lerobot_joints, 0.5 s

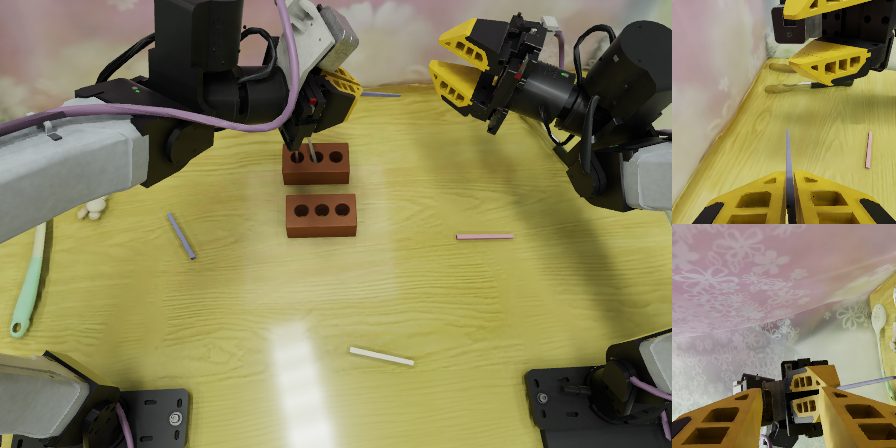R joints 13 86 34 57 -50 104, 340 -102 248, 46 89 5, -14 13 -98, 30. L joints -32 86 55 6 35 15, 315 1 223, 33 -88 -35, -94 -35 0, 4. Camera -44 45 634, 43 -4 -90, -5 -100 2
{"right_j1.pos": 12.7, "right_j2.pos": 85.9, "right_j3.pos": 33.6, "right_j4.pos": 57.3, "right_j5.pos": -49.9, "right_j6.pos": 104.5, "right_grip.pos": 32, "left_j1.pos": -32.0, "left_j2.pos": 85.6, "left_j3.pos": 54.7, "left_j4.pos": 5.6, "left_j5.pos": 34.7, "left_j6.pos": 15.2, "left_grip.pos": 4}

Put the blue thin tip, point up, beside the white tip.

{"right_j1.pos": 12.7, "right_j2.pos": 85.9, "right_j3.pos": 33.6, "right_j4.pos": 57.3, "right_j5.pos": -49.9, "right_j6.pos": 104.5, "right_grip.pos": 32, "left_j1.pos": -23.5, "left_j2.pos": 97.2, "left_j3.pos": 54.8, "left_j4.pos": 43.0, "left_j5.pos": 63.4, "left_j6.pos": -7.3, "left_grip.pos": 0}
